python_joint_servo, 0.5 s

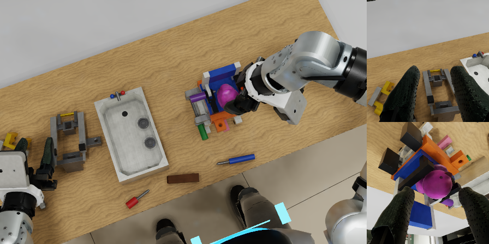R joints -107 -68 89 0 -56 -69 6, 285 -106 187, 21 28 -94, -65 75 8, 49. L joints 2 81 24 -16 -74 45 -13, 333 247 188, 84 -33 -43, -36 -93 1, 33. Camera 85 78 951, 24 -10 -97, -38 -92 0
right.servo_j([-1.869, -1.195, 1.556, 0.000, -0.972, -1.203, 0.111])
right.gripper.move(0.049)
left.servo_j([0.043, 1.418, 0.419, -0.272, -1.299, 0.786, -0.227])
left.gripper.move(0.033)

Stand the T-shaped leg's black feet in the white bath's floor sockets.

right.servo_j([-1.903, -1.220, 1.533, 0.030, -0.996, -1.259, 0.053])
left.servo_j([-0.148, 1.499, 0.255, -0.157, -1.368, 0.839, -0.170])
left.gripper.move(0.034)
